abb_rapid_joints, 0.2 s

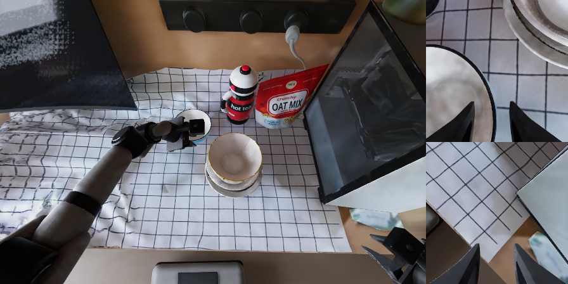R joints -7 116 -59 -109 41 -30 -10, 294 -445 151, 54 28 -79, 67 -72 21, 30. L joints -25 -2 -20 -56 -43 2 -59, 622 -26 67, 18 -55 -82, -98 -1 -20, 32. Torso joints 668. Base. Camera 287 -94 661, 48 0 -88, -2 -100 -1
T_ROB_R: MoveAbsJ [-7.2,115.9,-58.5,-109.3,41.4,-29.8,-10.5], vmax, fine, tool0;
T_ROB_R: g_MoveTo 29.9;
T_ROB_L: MoveAbsJ [-24.7,-2.4,-19.6,-56.0,-42.6,2.4,-59.3], vmax, fine, tool0;
T_ROB_L: g_MoveTo 32.2;
Set_torso [667.8];
Set_base [0.0,0.0,0.0];

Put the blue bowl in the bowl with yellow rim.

T_ROB_R: g_MoveTo 30.7;
T_ROB_L: MoveAbsJ [-25.0,-2.9,-18.9,-54.8,-43.0,1.3,-59.2], vmax, fine, tool0;
T_ROB_L: g_MoveTo 0.0;
